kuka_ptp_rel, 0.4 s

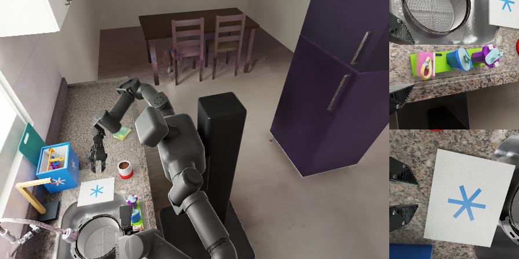R joints -78 -76 93 -128 -10 40 49, 427 -251 57, 23 20 -95, 96 11 25, 31. L joints 59 76 51 -151 23 37 -64, 237 210 127, -4 -50 -87, -100 8 0, 63. Camera 96 690 1164, -19 -70 -69, -96 26 0

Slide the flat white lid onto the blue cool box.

R: PTP_REL {A1 3.67, A2 -10.77, A3 1.53, A4 3.41, A5 3.82, A6 -27.53, A7 -11.68}
R: GRIP(29.6)
L: GRIP(62.6)
